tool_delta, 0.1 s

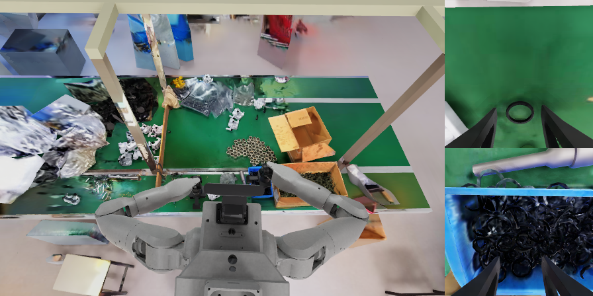R 269 1348 551, 0 100 0, -5 0 100, 44. L -117 1409 494, 1 100 0, -100 1 -1, 46. Camera 1422, 2 86 51, 100 -2 0

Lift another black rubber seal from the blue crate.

R499502515499500500501 L500500500500500500501
